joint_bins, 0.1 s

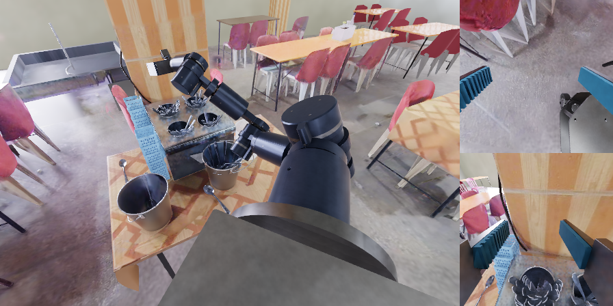R joints 150 -55 68 78 6 -64 -145, 718 -722 478, 88 -39 -28, -42 -91 -4, 56. L joints -44 -90 115 -142 26 67 -16, 334 420 35, 53 0 -85, 0 -100 0, 92. Torso joints 555. Base. Head -67 42. Camera 104 -71 765, 31 -67 -67, -91 -41 -1

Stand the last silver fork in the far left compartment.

127 128 128 130 128 127 128 163 128 128 128 128 128 128 128 254 128 128 128 128 128 128
